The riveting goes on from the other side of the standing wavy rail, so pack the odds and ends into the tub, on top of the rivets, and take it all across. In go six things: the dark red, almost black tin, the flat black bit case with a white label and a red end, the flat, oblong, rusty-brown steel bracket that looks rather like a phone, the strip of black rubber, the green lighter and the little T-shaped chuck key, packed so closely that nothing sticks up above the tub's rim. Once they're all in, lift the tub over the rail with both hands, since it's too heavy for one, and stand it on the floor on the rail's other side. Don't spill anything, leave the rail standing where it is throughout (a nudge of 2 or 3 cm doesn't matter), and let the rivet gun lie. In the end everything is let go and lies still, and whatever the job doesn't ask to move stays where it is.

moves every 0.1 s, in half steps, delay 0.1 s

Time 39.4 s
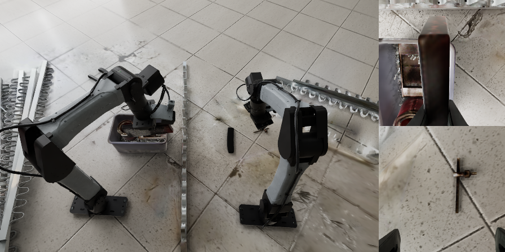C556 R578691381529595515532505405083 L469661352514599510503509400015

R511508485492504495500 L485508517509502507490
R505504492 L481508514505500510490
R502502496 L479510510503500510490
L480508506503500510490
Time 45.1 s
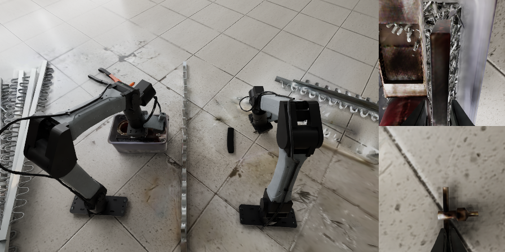C556 R587709381533594511532500405004 L456681356504600504505504400022

R476432496498410498496 L440436497510390473500
R470414504502386498496 L402452502516376471500
R429408510506374496497 L366478501520370472500
R391410511508368495496 L352494504522370474500
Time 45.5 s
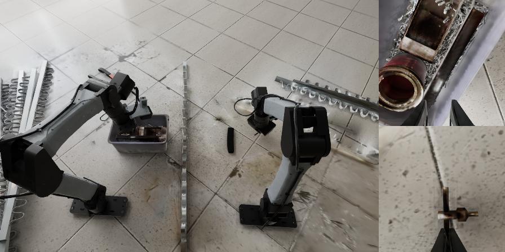C556 R584704377526595518566496425004 L445671355512598516555507417022

R352420506507374493496 L354500512524374476500
R325426500508378495496 L355498518528378476500
R323430494508388495496 L381498520526398480500
R329428492508394495496 L403498520523416484500
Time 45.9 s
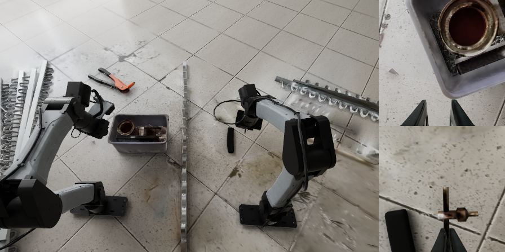C556 R562696376512594531598495478004 L419671353505594533596505472022

R329418496510396497496 L448496522515450489500
R327410500512398501496 L476496522511474493500
R325414496510398501496 L492496521508490495500
R327426490506398500496 L495498516506494498500
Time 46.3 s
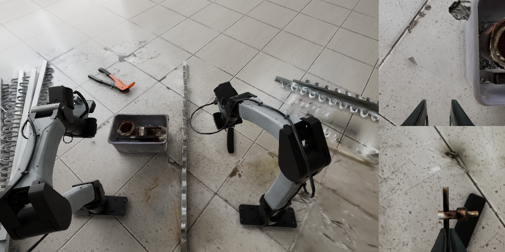C556 R535687375496593536595492531004 L411671353500592539600501498022

R326438482504396496496 L493498515506496500500
R328440476502396496496 L493498515504496500500
R329436474502396496496 L495498512
R331432473502396498496 L497500508
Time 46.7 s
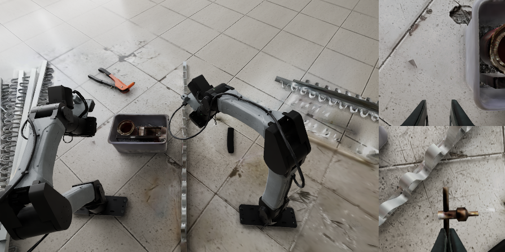C556 R509680373481593531567489574004 L410670354500591541600500500022

R343440472502402498496 L498500506
R355452471502408498496
R399490470502430498496
R437522471500450498496
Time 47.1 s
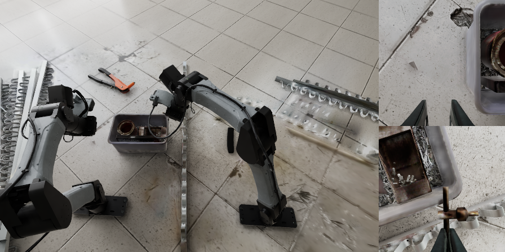C556 R483673374470592523526485595004 L410671355500591541600500501022

R476524472498472498496
R485506483498484502496
R483492487498490506496
R481484489501492508496
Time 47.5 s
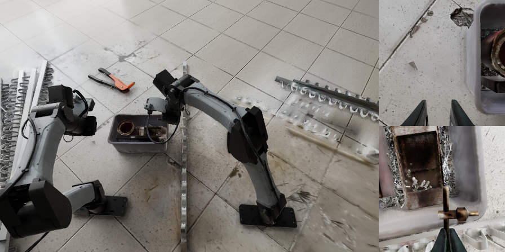C556 R480678371471594517512486598004 L410671355500591541600500501022

R481484491501494508496
R481484491501496508496
R483484491500496506496
R487486493500498506496
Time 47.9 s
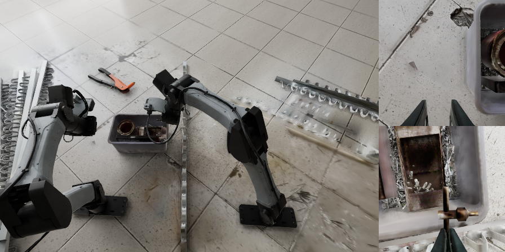C556 R479678371469594516510486599004 L410671355500591541600500501022

R490486497
R494486500
R498488502
R498488504
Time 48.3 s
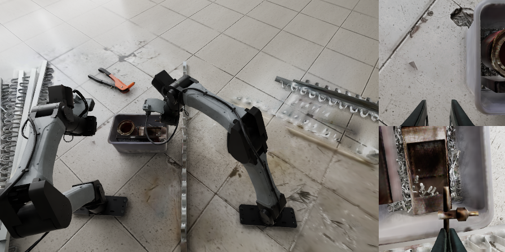C556 R478678370468594515509487599004 L410671355500591541600500501022

R498488504
R500488502
R500492502
R502496500
R502496500
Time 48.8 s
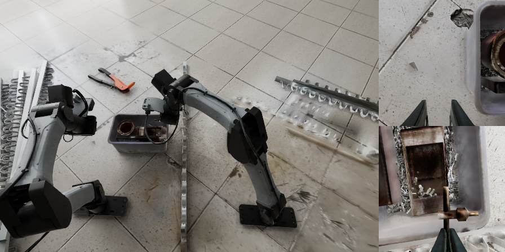C556 R478677370467593516509487599004 L410670356500591542600500501022

R502496500
R502496500
R502496500
R502496500
R502496500
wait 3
R470504500497510510496
R440512501492522523496
R424536498486526521496
R419562492479528514496
R436592497476520498496
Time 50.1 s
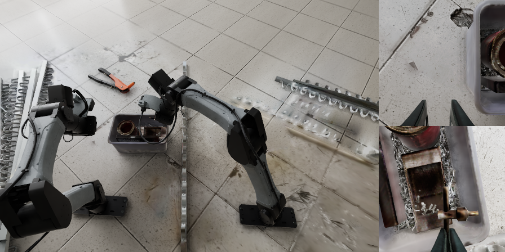C556 R471675370461590518519489598004 L410670355500591541600500501022

R454614500473514486496
R478616500476508482496
R496606494483504483496
R505580490487502487496
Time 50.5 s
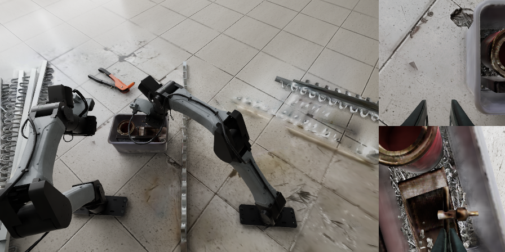C556 R463686371463592513526497597004 L410670355500591541600500501022

R503558492491500491496
R502552494491500493496
R500552494493500493496
R500552494493500493496
R500552494493498493496
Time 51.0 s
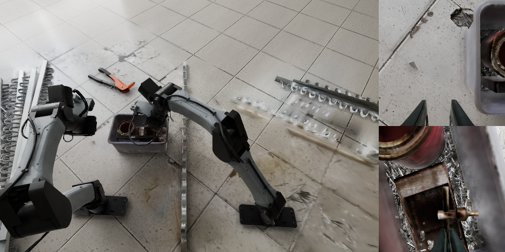C556 R463688371464593512527498596004 L410670355500591541600500501022

R502548494493498493496
R504540494493498493496
R502520494
R500502496
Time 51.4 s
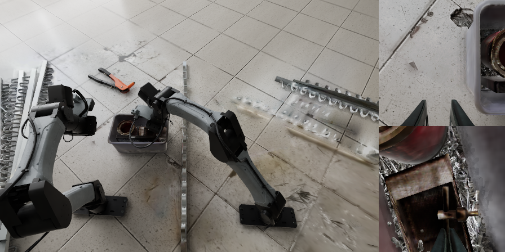C556 R464694370467594509527500596004 L410670355500591541600500501022

R500496498
R500496498
R500496498
R498496498
R498494500
R498494500
R498496500
hold
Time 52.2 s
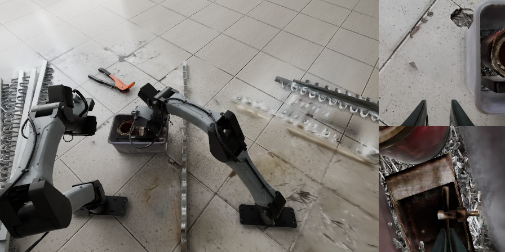C556 R463694370467594509527500596004 L410670355500591541600500501022

hold
R500498504
hold
hold
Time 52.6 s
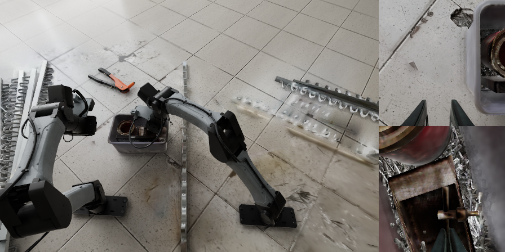C556 R463694370467594509526500597004 L410670355500591541600500501022

hold
hold
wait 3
R502500502500502500514
R502500502500502500509
